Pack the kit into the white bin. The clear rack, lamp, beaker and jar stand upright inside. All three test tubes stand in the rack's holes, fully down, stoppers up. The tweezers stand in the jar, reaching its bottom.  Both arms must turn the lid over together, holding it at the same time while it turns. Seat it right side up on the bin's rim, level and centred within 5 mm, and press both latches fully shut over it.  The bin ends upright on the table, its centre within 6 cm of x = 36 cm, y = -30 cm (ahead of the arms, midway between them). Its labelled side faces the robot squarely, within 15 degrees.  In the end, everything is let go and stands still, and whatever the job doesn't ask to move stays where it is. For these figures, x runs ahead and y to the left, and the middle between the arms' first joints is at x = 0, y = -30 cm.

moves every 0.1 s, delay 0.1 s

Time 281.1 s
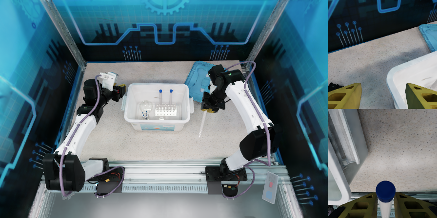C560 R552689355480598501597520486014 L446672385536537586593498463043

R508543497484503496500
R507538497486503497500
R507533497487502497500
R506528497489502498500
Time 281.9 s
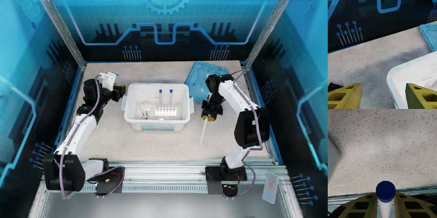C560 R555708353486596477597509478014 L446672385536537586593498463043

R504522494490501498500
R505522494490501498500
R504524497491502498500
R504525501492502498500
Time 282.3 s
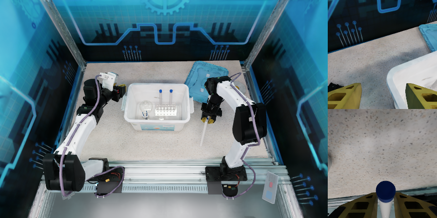C560 R556713352487595470597506476014 L446672385536537586593498463043

R502528504495501499500
R501531504498501499500
R501530500
R501529498497500499500
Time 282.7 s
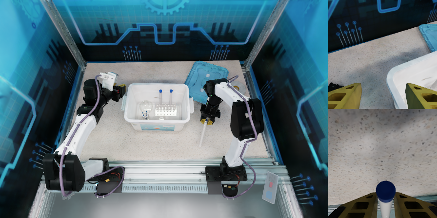C560 R557721353487594468597505475014 L446672385536537586593498463043

R501528498497500499500
R501527498496500499500
R502519497496500499500
R502517496496500499500
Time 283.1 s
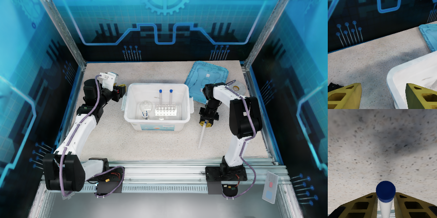C560 R557728354487594468597505475014 L446672385536537586593498463043

R502516494496500499500
R503515493495500499500
R503514492494500499500
R503513492494500499500
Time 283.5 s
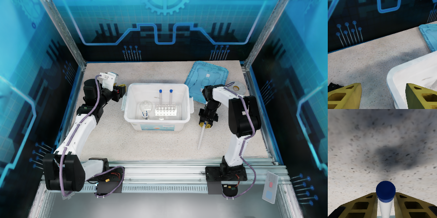C560 R557731354487594468597505475014 L446672385536537586593498463043

R503512492495500499500
R503511491494500499500
R503511491494500499500
R503510490493500498500
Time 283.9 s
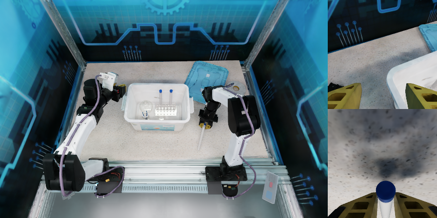C560 R557733353487594467597504475014 L446672385536537586593498463043

R503509489493500498500
R503507489493500498500
R503506489494500498500
R503506490494500499500
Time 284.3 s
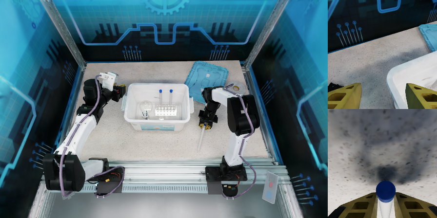C560 R557734353487593466597504474014 L446672385536537586593498463043

R503506490494500499500
R502505492495500499514
R502505492495500499513
R502504492495500499509
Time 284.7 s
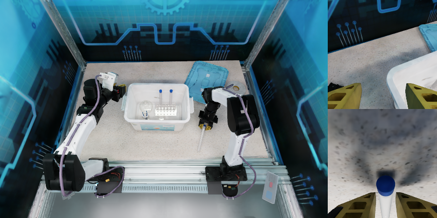C560 R557734352488593465597503474022 L446672385536537586593498463043

R502502494496500499500
R502500495
R501499496
R501498497
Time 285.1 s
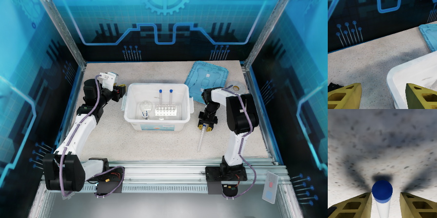C560 R557736351488592463597502474026 L446672385536537586593498463043

R501498497
R501499497
hold
hold
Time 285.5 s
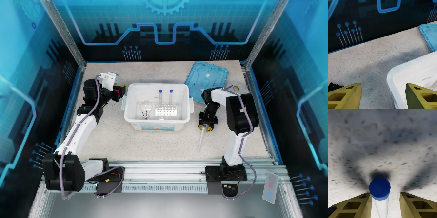C560 R557735350488592462597502474026 L446672385536537586593498463043

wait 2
R502478491496500498500
R504457482491500497500
R504441489496501497500
R503431501506501497500
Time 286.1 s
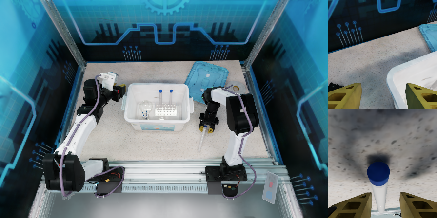C560 R558731347490588455597498474026 L446672385536537586593498463043

R502438512516501496500
R501449517520501496500
R500469520522501495500
R498483523524500496500
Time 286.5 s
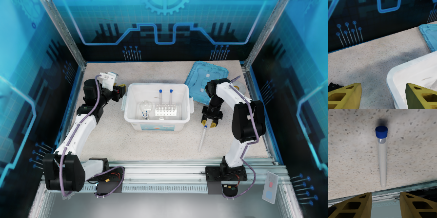C560 R559715349490593465596500472026 L446672385536537586593498463043

R495495520520498497500
R494504517517498499500
R495511514512498499500
R496512513511498500500
